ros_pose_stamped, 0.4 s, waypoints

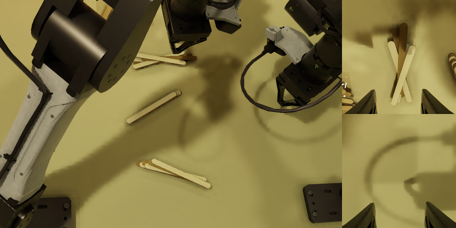R 196 -191 73, -1 -1 -100, 57 -82 0, 48. L 307 21 76, -1 1 -100, -100 -9 1, 45. Camera -112 201 711, 38 -22 -90, -9 -98 20
right_pose: {position: {x: 0.1962, y: -0.1911, z: 0.0726}, orientation: {x: 0.954, y: 0.298, z: -0.006, w: 0.004}}
right_gripper: {position: 0.0483}
left_pose: {position: {x: 0.3072, y: 0.0211, z: 0.0757}, orientation: {x: -0.740, y: 0.673, z: 0.009, w: 0.001}}
left_gripper: {position: 0.0449}

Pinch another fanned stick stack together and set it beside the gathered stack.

right_gripper: {position: 0.0495}
left_pose: {position: {x: 0.2943, y: 0.0464, z: 0.0249}, orientation: {x: -0.736, y: 0.677, z: 0.012, w: -0.002}}
left_gripper: {position: 0.0441}
